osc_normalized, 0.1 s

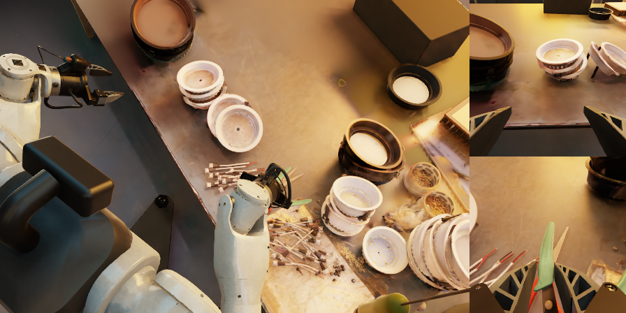R 427 -125 64, 67 5 -74, 4 -100 -3, 19. L 359 394 168, 75 -33 -57, -40 -92 1, 80. Camera 30 -289 1019, 37 28 -89, 60 -80 0

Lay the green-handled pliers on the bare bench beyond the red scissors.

[0.167, 0.049, -0.012, -0.002, -0.007, 0.101, 1.00, 0.000, 0.000, 0.000, 0.000, 0.000, 0.000, -1.00]
